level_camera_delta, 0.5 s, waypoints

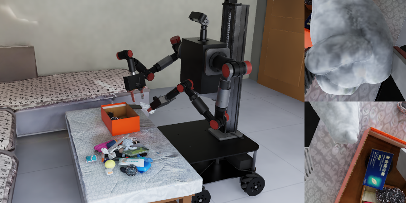R -91 659 1857, 19 96 -19, -70 0 -71, 70. L 0 711 1808, -56 65 52, 67 0 74, 57. Camera 869, 0 34 94, 100 0 0

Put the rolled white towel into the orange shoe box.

R523503497500496500499 L500500500500500500488
